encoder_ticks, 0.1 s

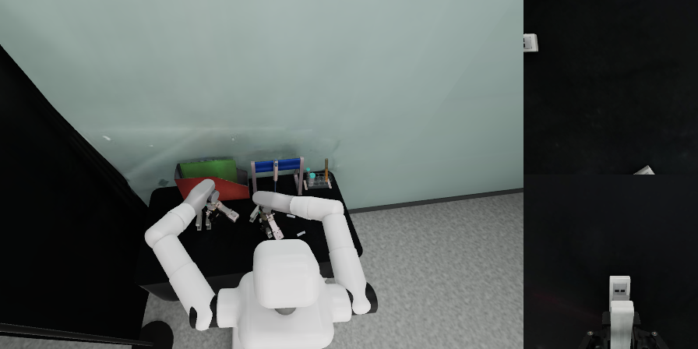R joints 92 2 -120 -61 -12 -52 53, 429 6 66, -7 -5 -100, -39 92 -1, 20. L joints -96 37 124 -65 -13 -11 -63, 507 280 86, 1 0 -100, -82 58 -1, 44. Camera -119 52 1247, 62 -3 -79, -7 -100 -2
3097,2068,679,1352,1915,1456,2654,20,955,2473,3458,1311,1901,1925,1332,44

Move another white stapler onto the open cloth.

3090,2086,701,1320,1791,1383,2582,0,961,2462,3446,1298,1855,2041,1319,43
